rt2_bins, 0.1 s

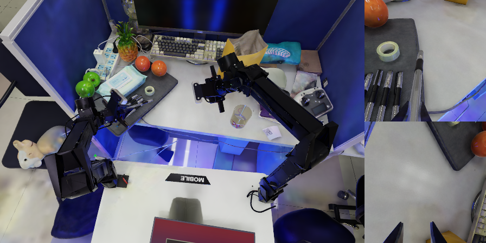R 325 -42 208, 30 48 -83, 83 30 47, 24. L 282 267 118, 66 -61 -45, -67 -74 3, 8. Camera -176 14 894, 47 3 -88, 9 -100 1

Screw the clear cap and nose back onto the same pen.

0 128 128 128 128 128 128 187 128 130 127 130 129 130 255
